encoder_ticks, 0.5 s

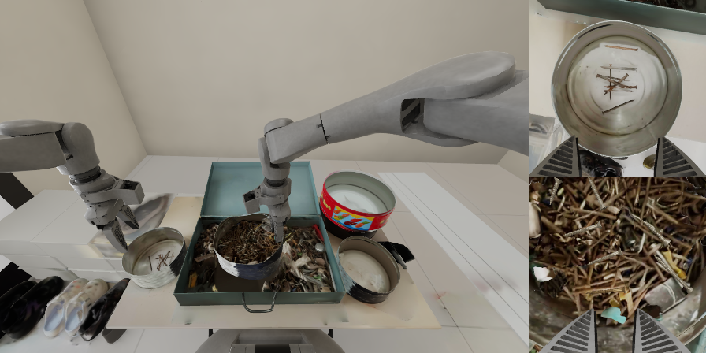R joints 50 -14 -117 -96 44 -56 47, 466 -19 117, 2 -5 -100, 97 24 0, 38. L joints -67 88 131 -112 -4 33 -74, 419 445 162, 0 0 -100, -99 -17 0, 77. Base. Camera 45 24 682, 80 0 -60, 0 -100 0
2616,1886,719,959,2552,1408,2579,38,1286,3047,3544,779,1998,2418,1209,77,0,0,2048

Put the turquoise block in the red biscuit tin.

2608,1887,716,962,2547,1410,2575,38,1286,3047,3544,779,1998,2418,1209,78,0,0,2048
